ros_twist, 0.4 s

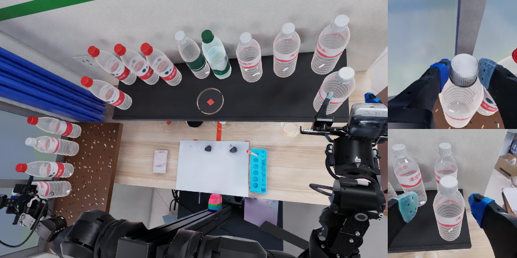R 327 -350 414, 97 -8 -24, -8 -100 1, 55. L 44 658 318, 23 93 -28, 97 -23 3, 30. Camera 151 -212 897, 20 34 -92, 8 -94 -33

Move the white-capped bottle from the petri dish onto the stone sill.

right_twist: {linear: {x: 0.000, y: 0.000, z: 0.000}, angular: {x: 0.00, y: 0.00, z: 0.00}}
right_gripper: {position: 0.056}
left_twist: {linear: {x: 0.001, y: 0.000, z: 0.001}, angular: {x: 0.00, y: 0.00, z: 0.00}}
left_gripper: {position: 0.000}
